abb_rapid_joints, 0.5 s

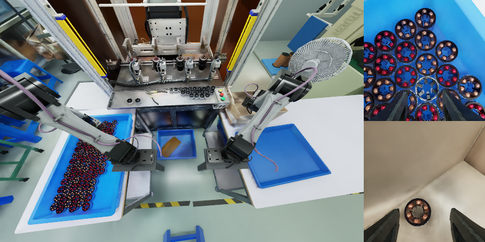R joints -40 143 65 38 -6 -5, 416 -551 -74, 66 -40 -64, -53 -85 -1, 52. L joints 58 122 44 23 -2 -3, 206 580 -55, 26 50 -83, 89 -46 0, 34. Camera -87 0 565, 47 -1 -88, -2 -100 1
T_ROB_R: MoveAbsJ [-39.7,142.9,65.0,38.1,-6.3,-4.6], vmax, fine, tool0;
T_ROB_R: g_MoveTo 51.7;
T_ROB_L: MoveAbsJ [58.1,122.3,43.9,22.5,-2.4,-3.5], vmax, fine, tool0;
T_ROB_L: g_MoveTo 34.4;

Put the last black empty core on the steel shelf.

T_ROB_R: g_MoveTo 52.1;
T_ROB_L: MoveAbsJ [57.3,128.2,46.7,24.1,-3.4,-5.5], vmax, fine, tool0;
T_ROB_L: g_MoveTo 34.1;
